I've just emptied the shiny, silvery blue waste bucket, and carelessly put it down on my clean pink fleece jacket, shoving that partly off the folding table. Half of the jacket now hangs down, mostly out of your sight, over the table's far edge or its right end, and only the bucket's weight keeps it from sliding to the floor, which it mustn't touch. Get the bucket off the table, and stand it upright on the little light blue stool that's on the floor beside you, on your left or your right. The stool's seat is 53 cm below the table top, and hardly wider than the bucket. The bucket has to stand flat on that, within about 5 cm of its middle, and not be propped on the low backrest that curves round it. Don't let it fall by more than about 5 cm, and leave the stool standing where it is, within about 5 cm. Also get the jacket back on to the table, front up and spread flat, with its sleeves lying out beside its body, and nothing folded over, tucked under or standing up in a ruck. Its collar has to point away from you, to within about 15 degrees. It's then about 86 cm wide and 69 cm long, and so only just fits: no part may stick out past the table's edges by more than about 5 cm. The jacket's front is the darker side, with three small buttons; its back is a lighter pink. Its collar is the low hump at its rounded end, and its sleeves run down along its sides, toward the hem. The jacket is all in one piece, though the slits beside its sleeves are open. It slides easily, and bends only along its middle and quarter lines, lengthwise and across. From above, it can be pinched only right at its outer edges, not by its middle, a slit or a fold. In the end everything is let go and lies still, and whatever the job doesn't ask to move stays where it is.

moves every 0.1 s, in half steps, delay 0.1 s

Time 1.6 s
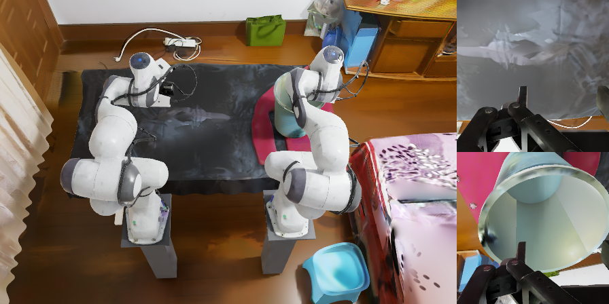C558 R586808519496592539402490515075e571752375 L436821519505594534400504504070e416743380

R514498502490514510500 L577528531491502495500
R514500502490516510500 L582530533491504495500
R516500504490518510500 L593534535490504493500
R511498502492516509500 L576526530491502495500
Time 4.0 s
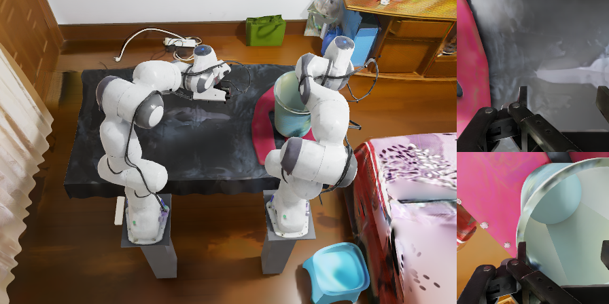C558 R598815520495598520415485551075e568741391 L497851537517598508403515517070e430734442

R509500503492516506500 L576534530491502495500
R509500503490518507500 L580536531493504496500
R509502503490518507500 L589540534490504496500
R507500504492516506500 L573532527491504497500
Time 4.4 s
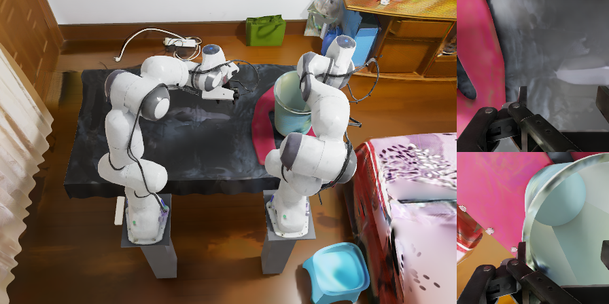C558 R600817520495598517419486557075e568739394 L507857540520598503403519518070e434738452

R507502504492516506500 L575536529491504497500
R507504504492518506500 L575540529492504500500
R506506503489518506500 L582544530492504500500
R503502503492516506500 L566534523493502502500
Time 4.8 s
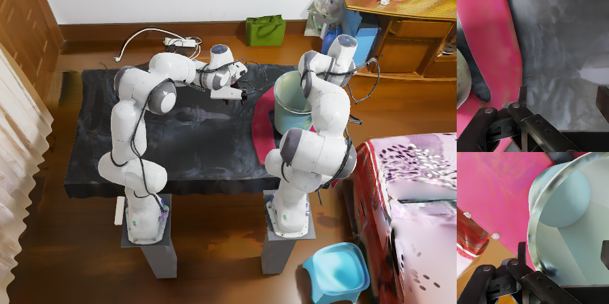C558 R601819520495599515423487562075e568738397 L517862543522598499404522520070e438743461

R504504504492514506500 L569540526494502500500
R506506505492514506500 L570544527
R507508504492516506500 L575548529496502502500
R504506504493514504500 L562540525
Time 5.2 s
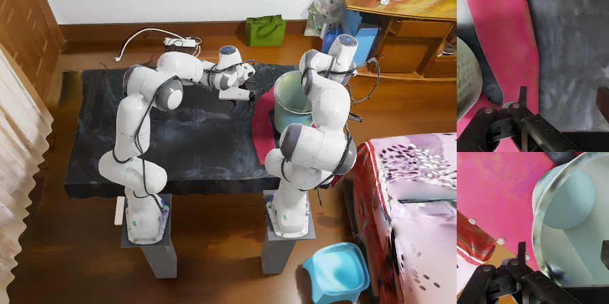C558 R602821520494599512426488567075e568737400 L526869545523597496405523521070e443750468

R504506504493512504500 L559538525
R504506504494512503500 L550534525
R504506504494510503500 L543528524
R504504504497510503500 L539524523
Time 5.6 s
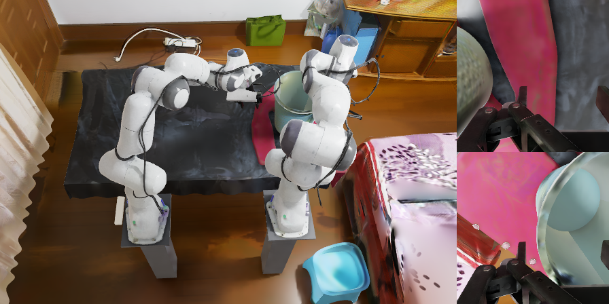C558 R603823520494599509429489569075e568736402 L534874547524597495405524521070e447755473

R504502507497508503500 L533522520
R504498507499508501500 L523514516
R503498508499508501500 L519512515
R503498508500508503500 L515510514
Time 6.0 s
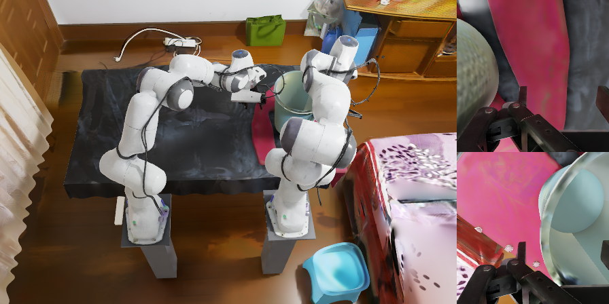C558 R604825520494599508430490571075e568735403 L538877549524597495405525521070e450759476

R503500508500508503500 L515510514
R505500510500508503500 L516510512
R505500510500508503500 L517512514
R505500510501506501500 L515510511
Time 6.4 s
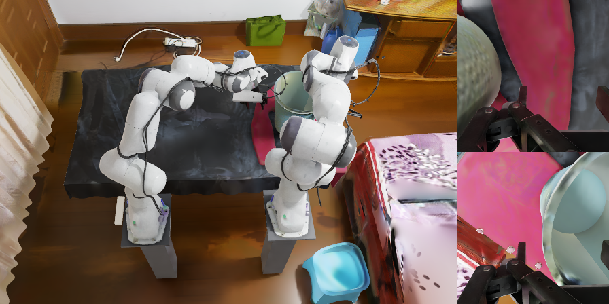C558 R604826520493600507431490571075e568735404 L540878550524597495405525521070e451761477

R503496511501506501500 L510508510
R502494510501506501500 L506504508
R502494510501506501500 L503502508
R502494510501506501500 L502498507
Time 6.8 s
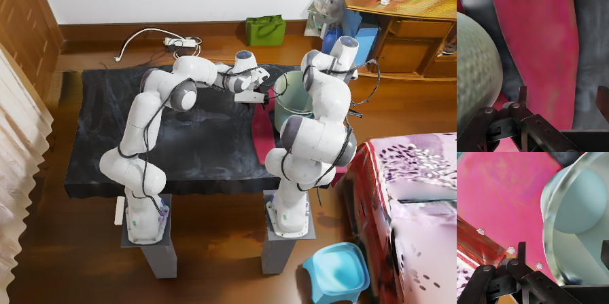C558 R605826520493600507431490572075e568735405 L541879550523597495405523521070e452763478

R500494508 L502498504
R500496506
R499498504
hold
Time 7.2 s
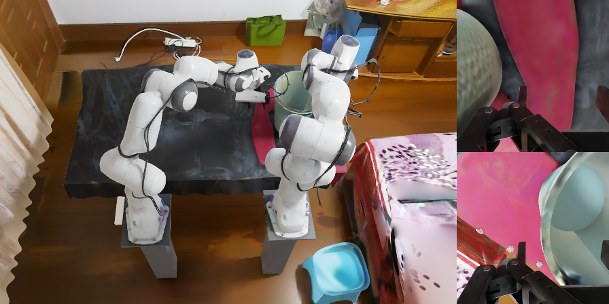C558 R605825521493599508433490573075e568735405 L542879551522597495405522521070e453763478

hold
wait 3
R501502499 L497506497
R500504497 L497512494
R500506497 L496516493
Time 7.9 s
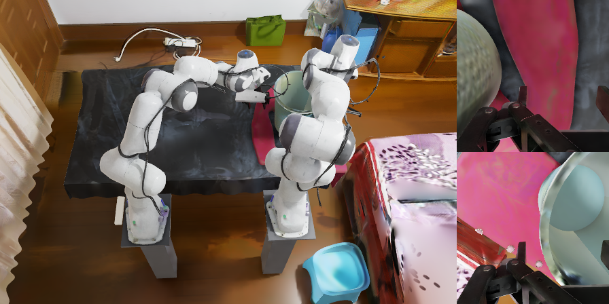C558 R605826521493599507433490573075e568735406 L542880551522598495405522520070e453764478

R500510497 L494520492500502500500
R500512497 L494520492
R500512497 L494518492
R500516497 L494518492
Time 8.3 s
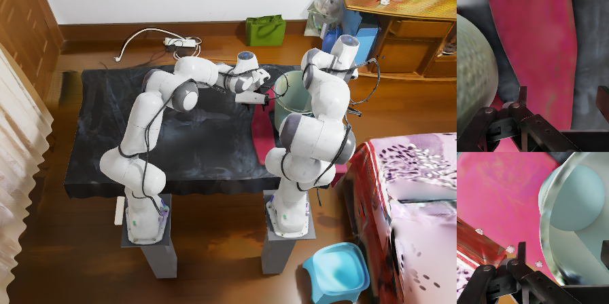C558 R605826521493599507433490573075e568734406 L541882550521598494405522520070e453765479

R501520496 L496520493503504500500
R500524494 L496520493
R500528494 L496522493
R498528493 L496522493
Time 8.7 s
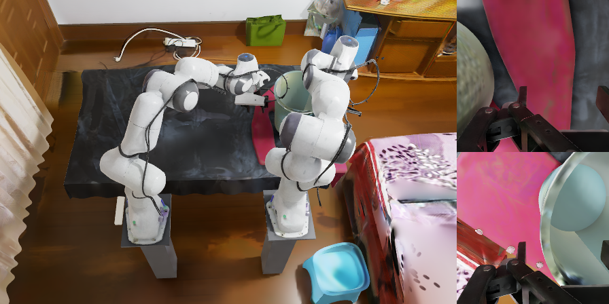C558 R605828522493600507433490574075e568734407 L541885549520598493404521521070e454766479

R498528493 L496522493
R498526493 L494520492504504498500
R500526494 L494520492506504500500
R500524494 L496518493506504500500
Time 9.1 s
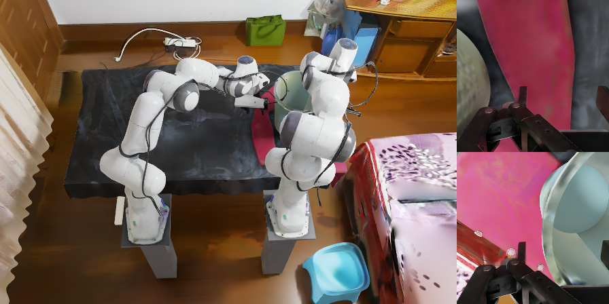C558 R605831522493600507433490574075e568734408 L540888548519598493404520522070e454766480

R500524494 L497518494
R500526494 L496518496
R498526493 L497520497503502500500
R498528493 L496522499
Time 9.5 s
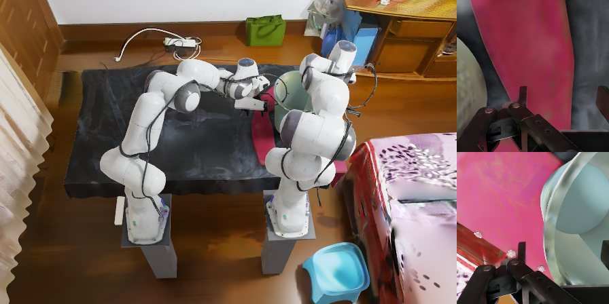C558 R605833522493600507433490574075e569734409 L540890548519598494405519522070e455767480

R498528493 L499522499
R498528493 L500522500504502501500
R500528494 L501522501
R500526494 L503520503
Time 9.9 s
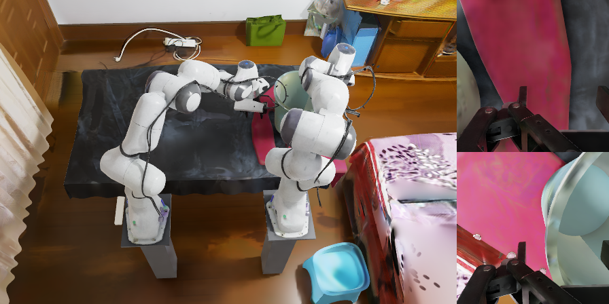C558 R605836522494600507434491574075e569733410 L539893547517598494404518523070e456768480

R500524494 L504518504
R498522493 L506516505
R498522493 L504516507
R498520493 L504514507
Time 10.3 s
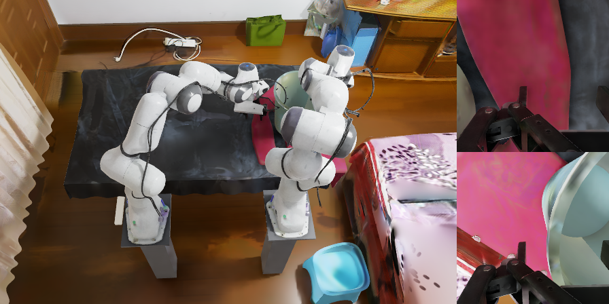C558 R605839522494600507434491574075e569733411 L539896547516598494404517524070e456769480

R498520493 L506514508
R498520493 L507514507
R498522493 L507514507
R498522493 L507516507
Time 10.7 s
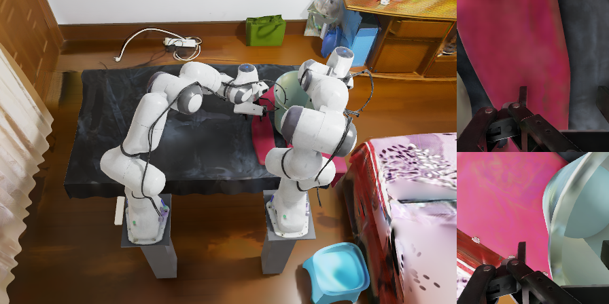C558 R605841522494600507434491575075e569733412 L539898547516598494404517524070e457770481

R498522493 L506516505
R498520493 L504516507
R498520493 L504514507
R498520493 L504514507
